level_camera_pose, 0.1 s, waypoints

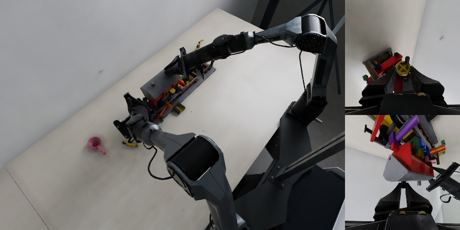R -17 614 577, -87 49 -5, 4 -3 -100, 12. L -128 685 457, -14 62 77, -54 -70 47, 36. Camera 797, 0 85 52, 100 0 0
R496654394413549495504497400012 L468671364486562577446430547036

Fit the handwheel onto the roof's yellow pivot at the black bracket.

R496654394413549495504498400000 L469672364487563577446431548000
